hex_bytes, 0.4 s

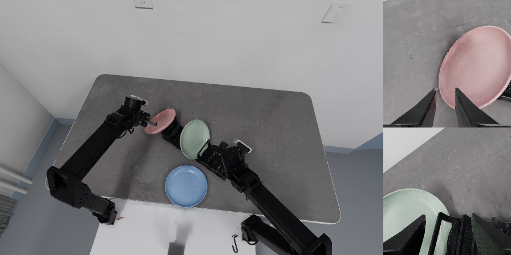R 170 780 386, 1 52 86, 81 50 -30, 46. L -203 769 528, 10 75 65, 94 15 -32, 17. Camera 978, 2 85 52, 100 -2 0

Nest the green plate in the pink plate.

80080080080080080077671D7E38837E96EF47CA94
